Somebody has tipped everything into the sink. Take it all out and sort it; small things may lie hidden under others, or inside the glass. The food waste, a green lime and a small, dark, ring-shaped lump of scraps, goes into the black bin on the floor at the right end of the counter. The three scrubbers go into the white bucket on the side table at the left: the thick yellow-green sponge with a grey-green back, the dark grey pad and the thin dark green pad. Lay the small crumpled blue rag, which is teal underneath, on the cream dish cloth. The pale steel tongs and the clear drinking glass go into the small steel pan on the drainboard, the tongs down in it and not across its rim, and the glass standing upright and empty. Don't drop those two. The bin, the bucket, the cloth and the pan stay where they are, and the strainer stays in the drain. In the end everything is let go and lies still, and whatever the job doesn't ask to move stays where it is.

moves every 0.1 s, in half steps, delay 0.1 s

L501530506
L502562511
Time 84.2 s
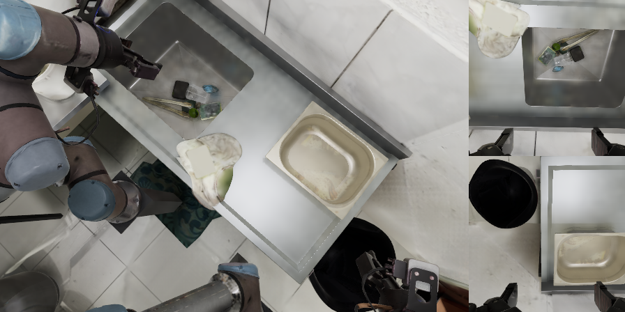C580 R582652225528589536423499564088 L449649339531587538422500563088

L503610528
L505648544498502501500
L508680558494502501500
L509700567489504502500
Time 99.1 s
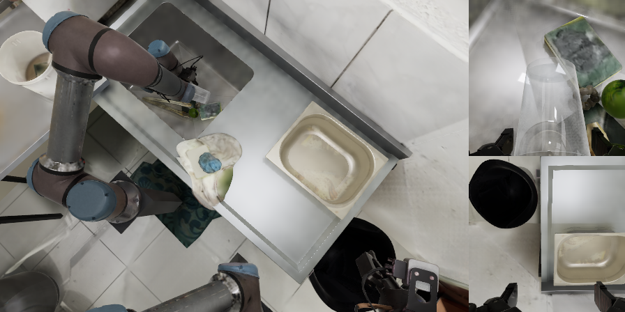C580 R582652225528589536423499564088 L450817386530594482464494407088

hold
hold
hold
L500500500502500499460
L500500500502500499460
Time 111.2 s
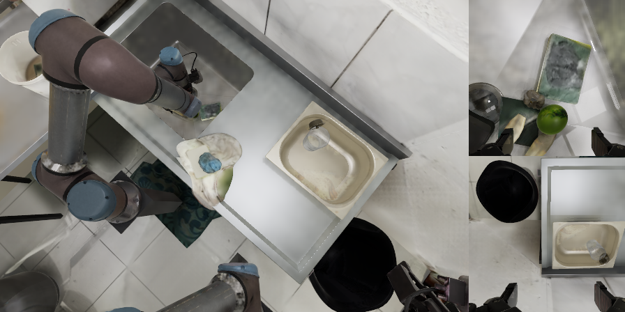C580 R582625225528589536423499564088 L450804364509597476540475412078

L510578478498498501485
L509570481
L507556484
L505546488
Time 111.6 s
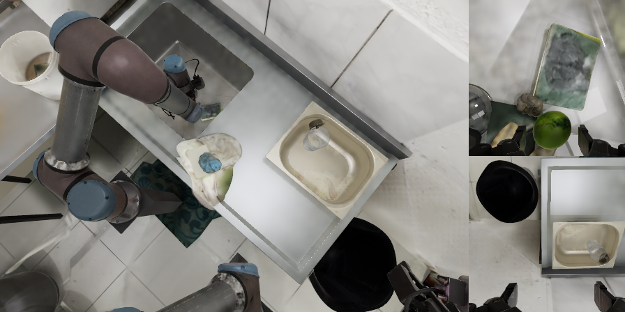C580 R582625225528589536423499564088 L451813362509597476541474412062

L504530491
L501520495
L502510496
L501506497
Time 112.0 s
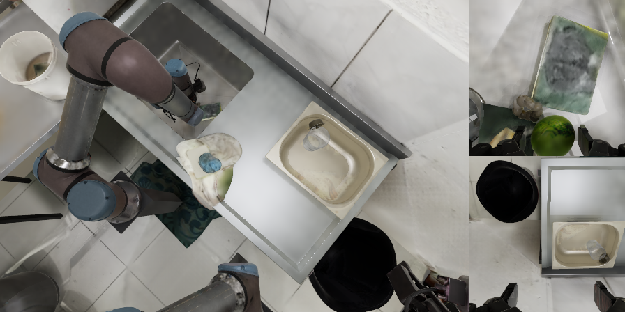C580 R582625225528589536423499564088 L451817361509597476541474412062

hold
hold
hold
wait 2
L500500500500500500460
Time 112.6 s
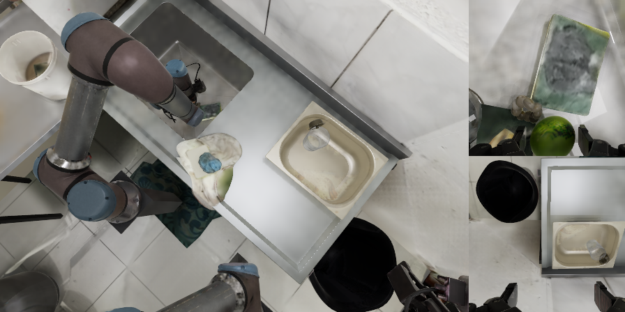C580 R582625225528589536423499564088 L451817361509597476541474412062

L500500500500500500460
L500500500500500500460
hold
L500500500500500500460
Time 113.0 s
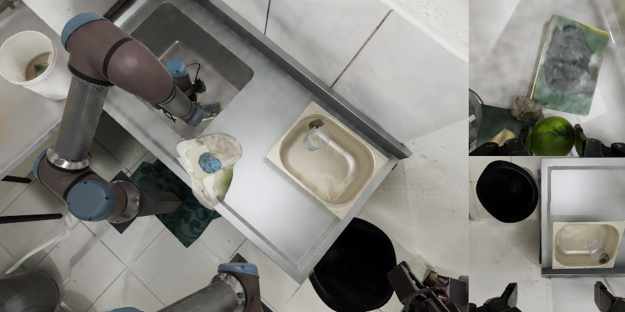C580 R582625225528589536423499564088 L452817361509597476541474412047

L500500500500500500460
L500500500500500500460
R497524506500500500483 L499472503500500500460
R494548513501500502483 L498444504
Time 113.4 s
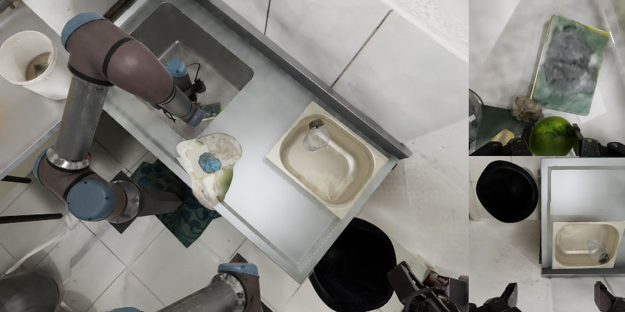C580 R582625226528589536423499564088 L452817361509597476541474412047

R480588537500496507483 L498390508
R468618560500494512490 L498346513501502497490
R450640589500488523492 L502308511501506490490
R438652611498482532500 L507282508503510482490
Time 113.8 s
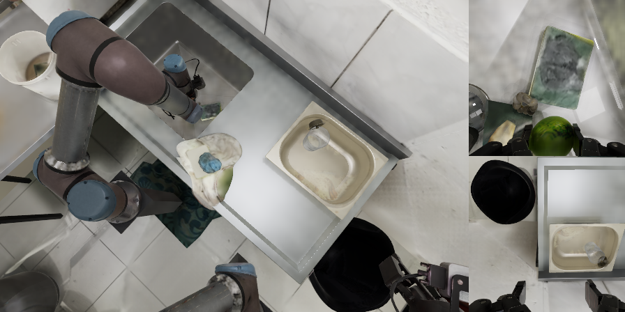C580 R580636231525590536422496563071 L452804362509597475540474412047

R424656628498476543500 L520268498505516469490
R415654640498470552500 L529262490506520459490
R406648652499466561500 L543260479509524448490
R400640658501462569500 L554262470510528438490
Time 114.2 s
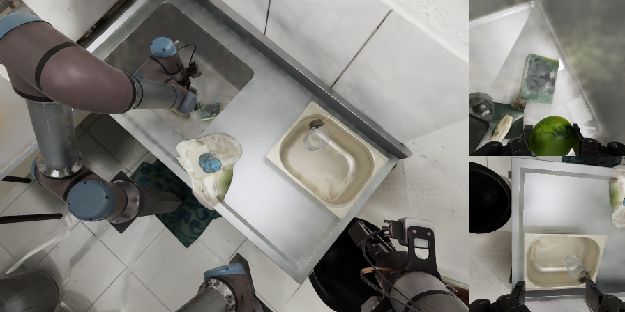C580 R571654246504593538418482554071 L454776362520595476531471409047

R394632664500458574500 L572268457515530431490
R391626666502456578500 L586272449519532426490
R390614669503456580500 L602282438523532424490
R390608671504456581500 L616290429526532422490
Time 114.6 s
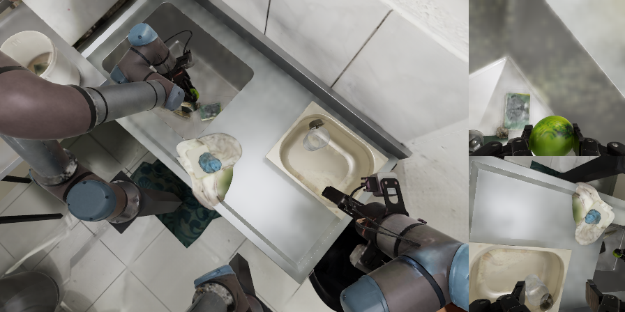C580 R559670266469588536420456539071 L464748357544587478511470405047

R388602672504456581500 L631304419528528425490
R387598675504458581500 L642316410529526427490
R385592679504460579500 L655334400527524435490
R385588679504462574500 L662346393527520443490
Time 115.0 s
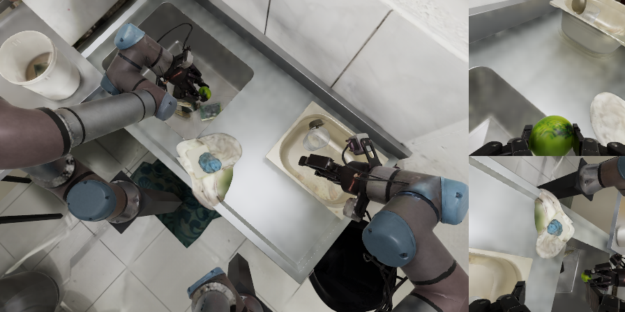C580 R544683290432568527436427523071 L483723346568570481490483402047

R383584680506468566500 L664370392520516456490
R381580681504472558500 L662388393517512467490
R386572669504478546500 L640416406512508477490
R390566660502484536500 L620438420508506486490
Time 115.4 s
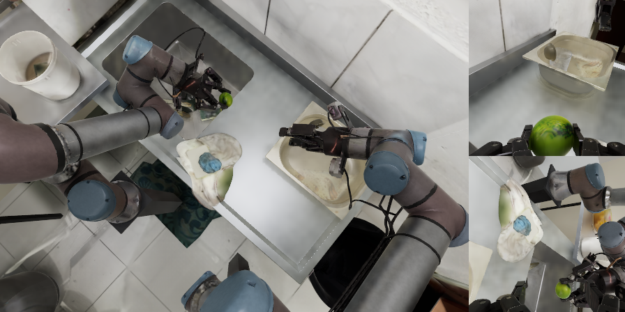C580 R532691309416550519452414515071 L500711335577561482483492402047

R403556631503490524500 L581460445505504493490
R414546606502494515500 L551474465
R439532570501496509500 L529484483
R461520544 L515490494
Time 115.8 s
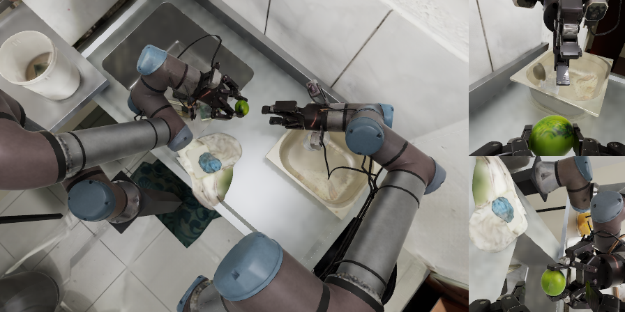C580 R520698324410541516460409512071 L509706328578559482481495402047

R478512522 L508494498
R490506511 L504494500
R494504506 L503496501
hold
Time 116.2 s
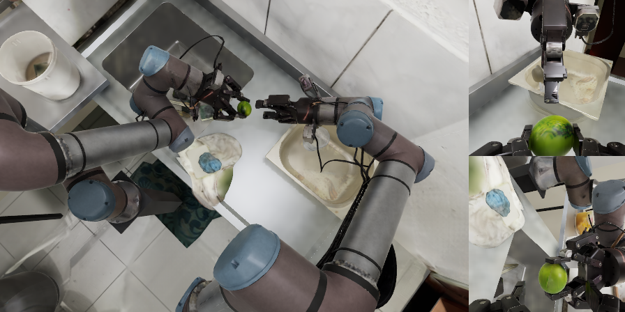C580 R518699327410541515461409512071 L510706328579559482481495402047

hold
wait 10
R471510506
R443520513
R426528516
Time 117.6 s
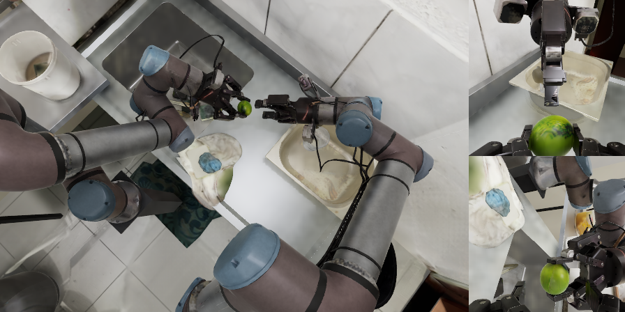C580 R516700327410541515461409512071 L510705328579559482481495402047

R417532516
R427530515
R440526512
R458518508
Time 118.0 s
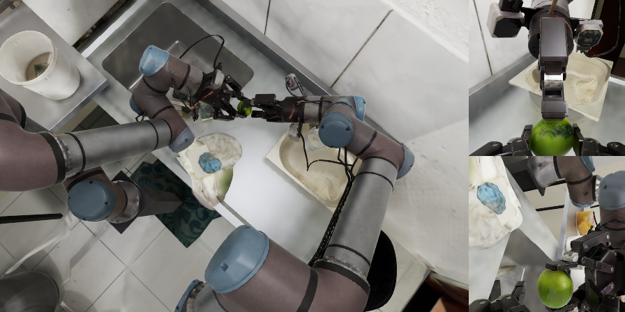C580 R507704329410541515461409512071 L510705328579559482481495402047

R474510506
R484504505
R492502502
R494500501
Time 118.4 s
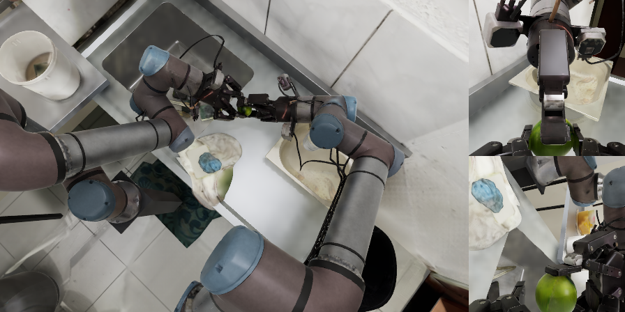C580 R504705330410541515461409512071 L510705328579559482481495402047

hold
R498500501500500500460
R498500501500500500460
R500500500500500500460
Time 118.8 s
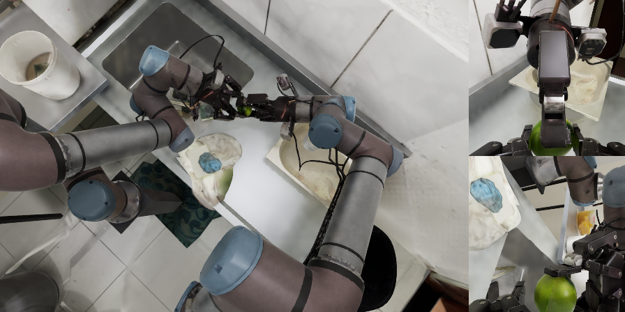C580 R504705330410541515461409512071 L510706328579559482481495402047

hold
R500500500500500500460
R500500500500500500460
R503502501500500500460
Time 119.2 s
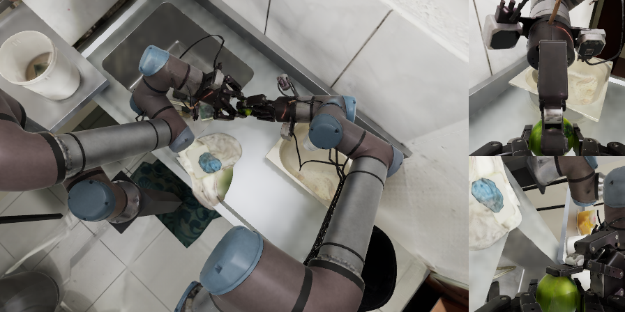C580 R504705330410541515461409512043 L510705328579559482481495402047

R503502501500500500460
R501502502500500500460
hold
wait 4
R503502501 L497500499500500500540
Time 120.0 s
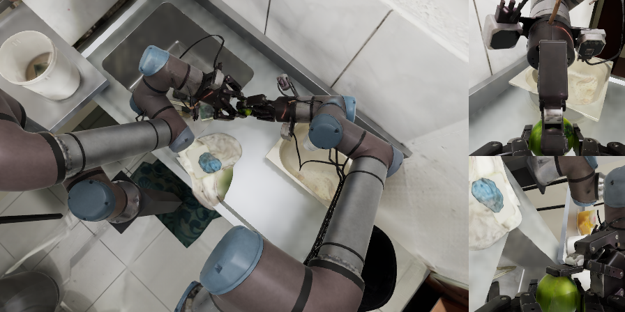C580 R504705330410541515461409512043 L510705328579559482481495402047

L497500499500500500540
R526490496 L471478506500500500540
R549480492 L444458512500500500540
R592470471 L412450528503502501539
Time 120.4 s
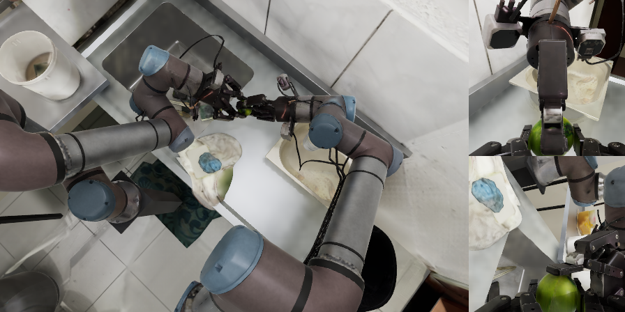C580 R506705330410541515461409512043 L509705328578559482481495402065

R625464452 L392448545504502500523
R653466422 L372484570512510505508
R669468396 L357520593519516509500
R674474374 L355562608532526516500
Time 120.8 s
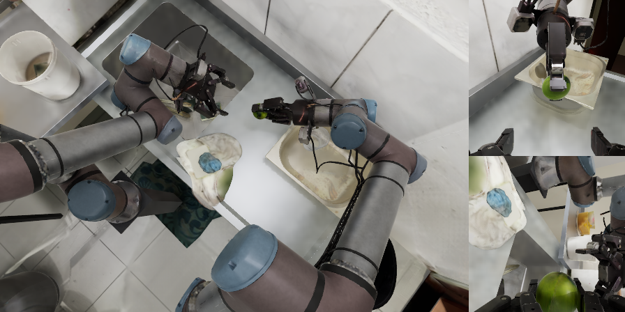C580 R521701324410541515461409512043 L495701335577561482479497402088

R675478360 L355596617543534521500
R674486349501500497490 L362624620551548528500
R671494344 L369644621557556534500
R668504339501498497490 L375658620563568540500
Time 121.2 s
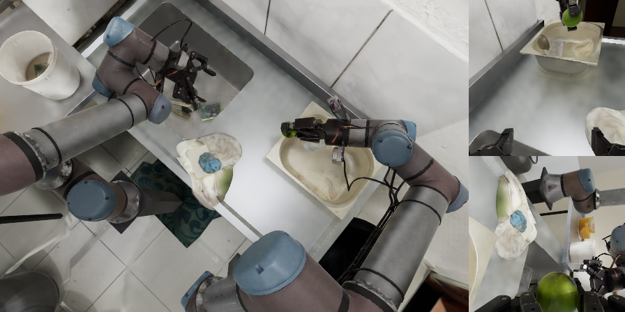C580 R542699307410541515460409512043 L478713349568572483464512408088

R664514337501498497490 L382666618565578543500
R662524333501498495490 L387670615564586546500
R659534332501498495490 L392672612562592550500
R655546333501498490490 L395676610557598550500
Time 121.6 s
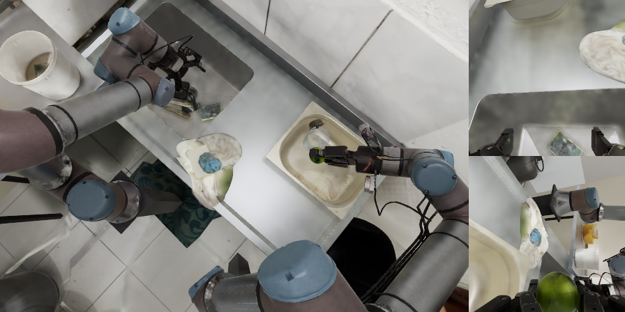C580 R563701288411543515458410511043 L465734363548587486433525430088

R653556334500498488490 L400678610554600552500
R649572336498496485490 L403682611546600552500
R648582337498496480490 L404684610539598551500
R641594338496494477490 L410686608533592548500
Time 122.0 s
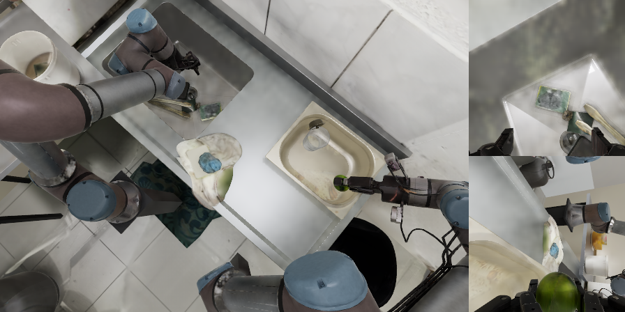C580 R581708269413548514453412511043 L452756376522597492407519469088

R638604340495494473490 L412690607527586547500
R633616343495494468490 L417690604521574539500
R628626346494494466490 L421692602516562535500
R621638350493494465490 L434678585510546524500
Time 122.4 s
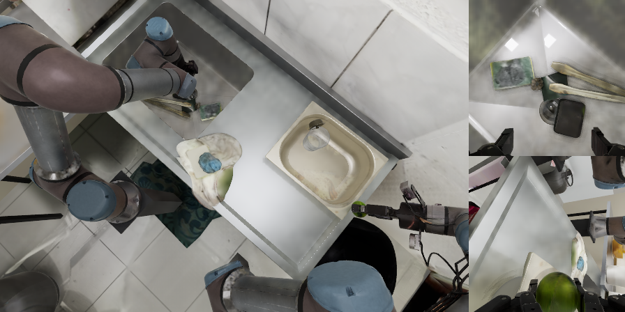C580 R598721250420558511442419511043 L442779389502600498400502504088

R615646356495492464490 L446664566506532518500
R607658363494492462490 L464638545504518511500
R600666367494492462490 L475618529503510505500
R593676374494492462490 L486580515
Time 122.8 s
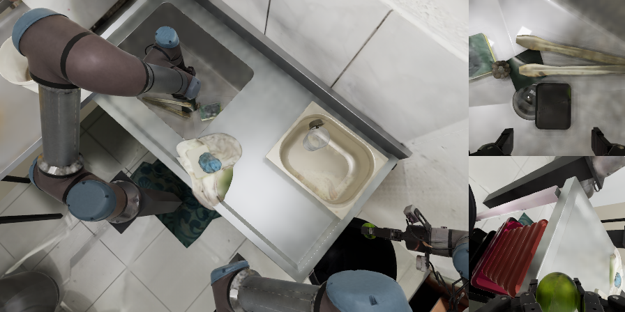C580 R612739233430571507430429511043 L436798396495600500401495516088

R587682379493492460490 L492550510
R578690387492492463490 L496528505
R570696394492492463490 L498512504
R562702401492492463490 L499506505
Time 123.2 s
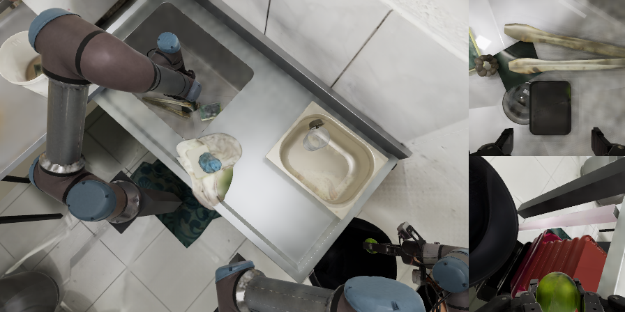C580 R623761219442581503419442510043 L435804397494600501402494517088

R554708406493492465490 L500502504
R547712414494492466490
R540716421493492469490
R532718428494492471490
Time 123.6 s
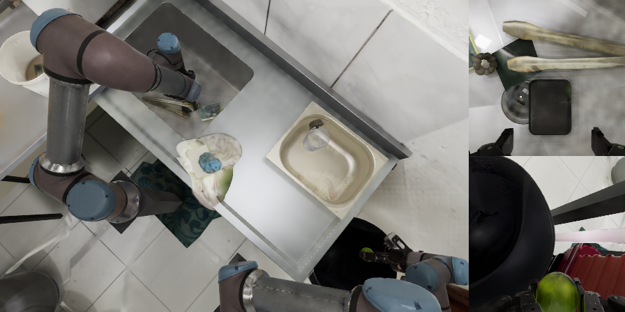C580 R630787208455589499411455508043 L435805397495600501402494517088

R526722434494494474490
R518724440494494478490
R511726447495496480490
R504728456496496486490
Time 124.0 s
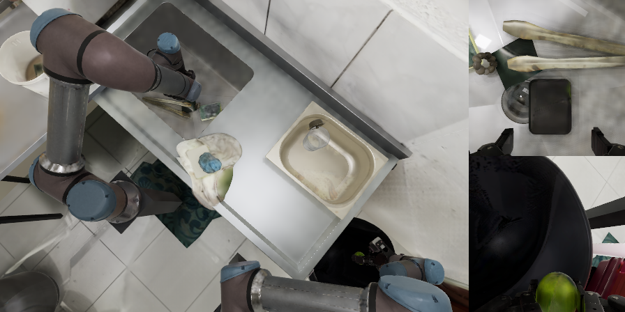C580 R634814201465594496406465507043 L435805397495600501402494517088

R501728462497496488490
R497714472498498492490
R495700480
R495646487
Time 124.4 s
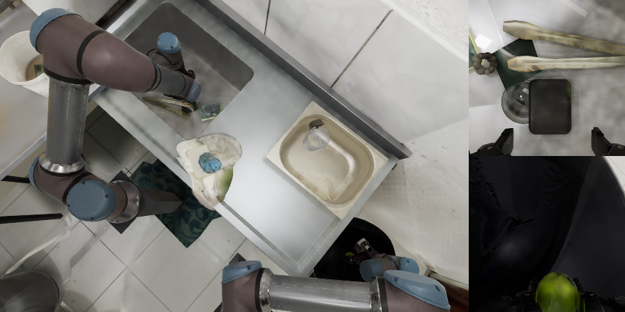C580 R634840197470595495405470506043 L435804397494600501402494517088

R493598492
R495554496
R496528498
R496512498
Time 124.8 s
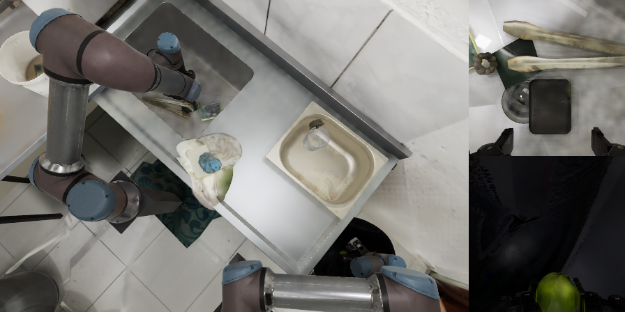C580 R634852196470595495405471506043 L435804397494600501402494517088

R498506497
hold
hold
hold
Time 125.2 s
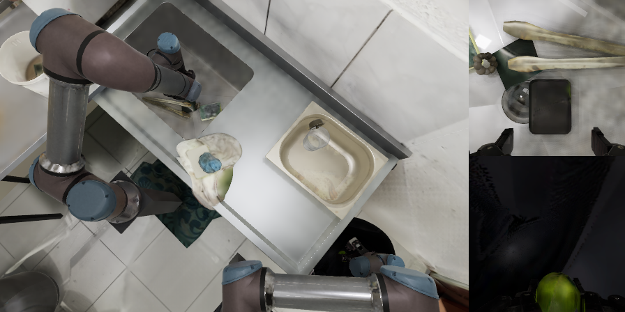C580 R634853196470595494405470506043 L435804397494600501402494517088

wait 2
R498532501 L497526499
R498568501 L496552500
R498620501 L495574499
R497660502 L494588501
R497690502 L494584501
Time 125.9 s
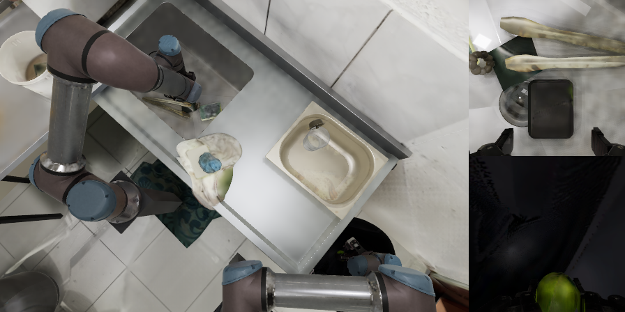C580 R633862196470595494405470506043 L435810397495600501402494517088

R497708502 L494576501
R497710502 L494562501
R497708502 L496550500
R496682500 L496534500
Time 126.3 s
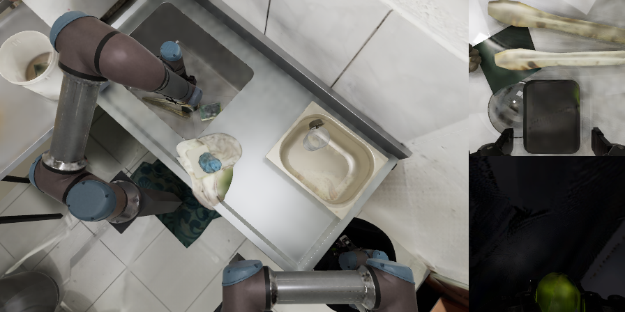C580 R634887196470595494405470506042 L434819397495600501402494517088

R496658500 L497522499
R496624500 L498512501
R497596502 L498506501
R497564502
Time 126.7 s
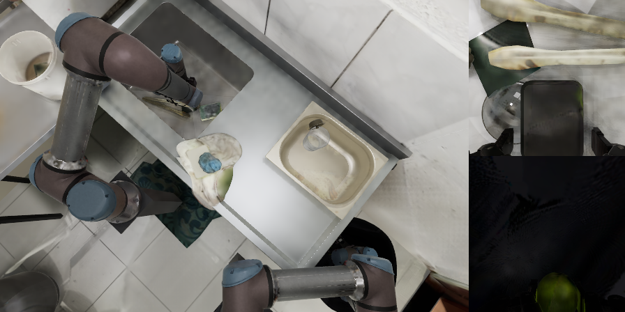C580 R633905196470595494405470506042 L434822397495600501402494517088

R498540501
R498522501
R498512501
R498506501
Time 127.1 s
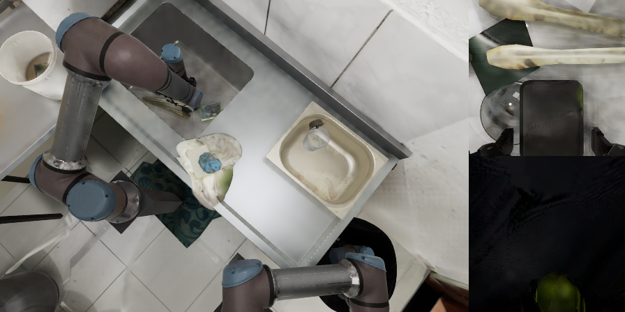C580 R633909196470595494405470506042 L434822397495600501402494517088

hold
hold
hold
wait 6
R500498500500500500521 L500502500500498500460
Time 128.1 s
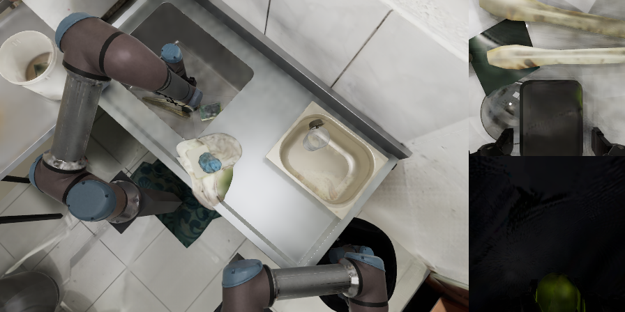C580 R633910196470595494405470506042 L434822397494600501402494517088

R500498500500500500521 L500502500500498500460
R500498500500500500521 L500502500500498500460
R503498501500500500521
R504498500500500500521 L500502500500500500460
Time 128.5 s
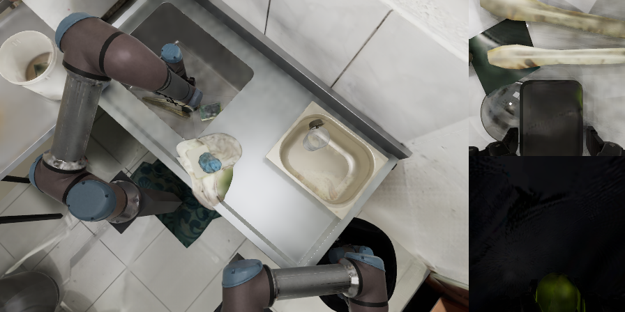C580 R632910196470595494405470506057 L434822397494600501402494516064

R504498500500500500506 L500502500500500500460
L500502500500500500460
L500502500500500500460
hold
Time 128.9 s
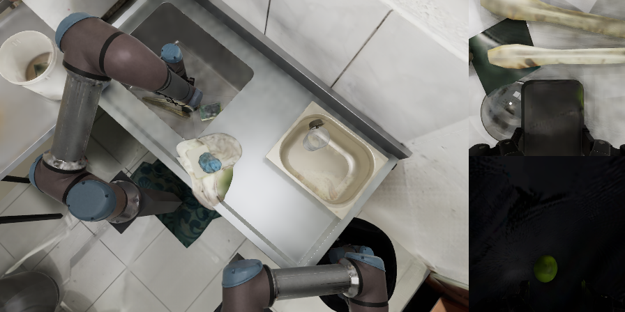C580 R633910196470595494405470506063 L434822397495600501402494516065

hold
hold
hold
R500464500 L500472500
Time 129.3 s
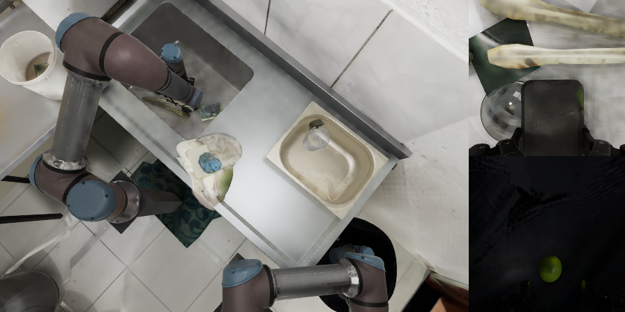C580 R633909196470595494405470506063 L434822397495600501402494516065

R500426500 L502446499
R498372501 L497406495
R498330501 L496374493
R497298499 L483340482
R497280499 L471314475501498502490
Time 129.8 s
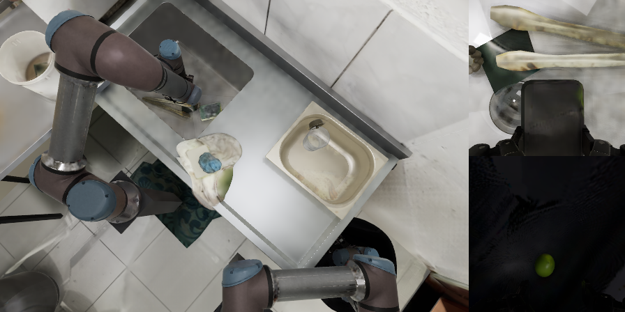C580 R633893196470595494405470506063 L434811397494600501401494516065

R496272500 L456294468502496503490
R496268500 L444282463505492504490
R496288500 L432278463506490506490
R494306501 L424276461507486505490
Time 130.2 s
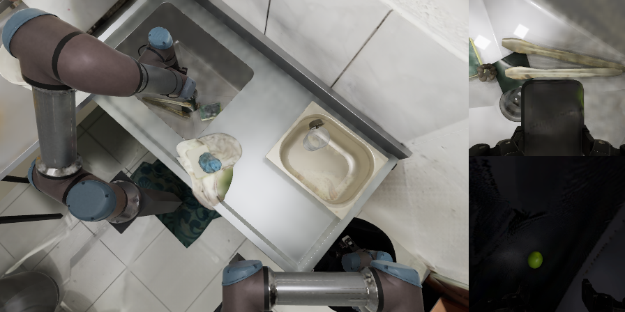C580 R634866196470595494405470506063 L429786393493600502401493514065

R493330500 L418278463509484504490
R493350500 L410278462513482502490
R491338501 L404282463516480500490
R491322501 L397284463519480496490
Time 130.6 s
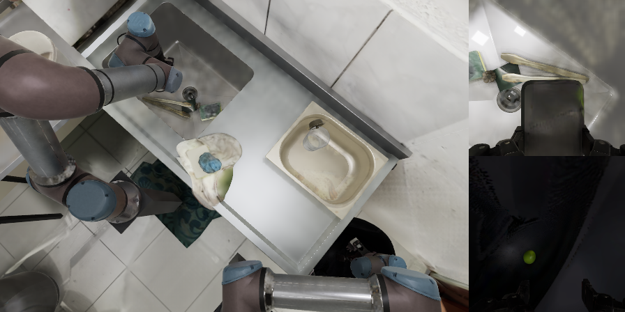C580 R633846196470595494405470506063 L419759390492599506401491507065

R488300500501500497500 L389288465519480493490
R487284501501500495500 L383292467522480490490
R484274500503500489500 L373298470522478487490
R481270499504500486500 L366302470523478484490
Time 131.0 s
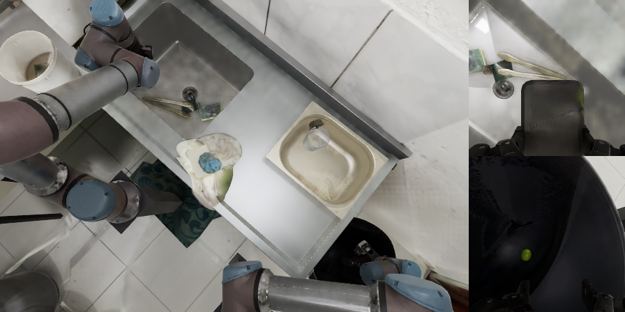C580 R633821196471596495404472506063 L406734386494599514400494498065

R479268500503500482500 L357310470521480481490
R477268500504500479500 L348314471520480479490
R474268499504500475500 L339324474519482477490
R472268500504500472500 L330334475518482475490
